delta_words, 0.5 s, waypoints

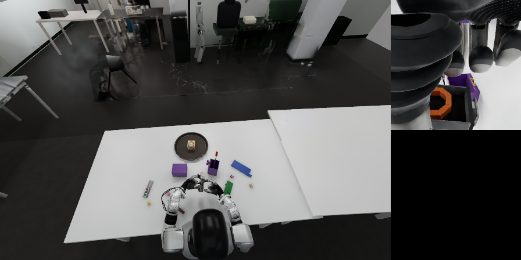R 42 955 347, -100 -6 5, -3 -26 -96, 51, tips -10 -70 134, -11 -135 132, 4 -79 86, 19 -84 84, 33 -87 74. L 12 919 357, 100 6 -6, 5 21 98, 39, tips -13 71 136, -15 124 135, -1 79 85, 14 83 83, 28 83 77. Camera 1062, -1 77 64, 100 2 0

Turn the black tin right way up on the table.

R right 20 down 1 tipaway 0 open 4t500499500i500500500m500500500r500500500 L tipaway 0 close 39t500500500i500500500
